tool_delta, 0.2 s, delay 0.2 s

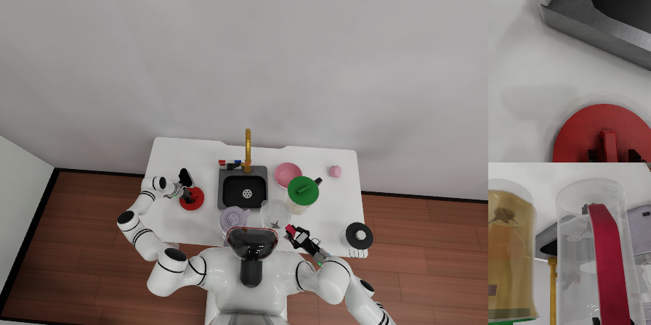R 193 1096 190, -63 35 70, -74 0 -67, 26. L -285 1304 400, 24 96 12, 45 0 -90, 39. Camera 1345, 0 91 42, 100 0 0

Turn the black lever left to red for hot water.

R500500500500500500474 L528497463504496499517
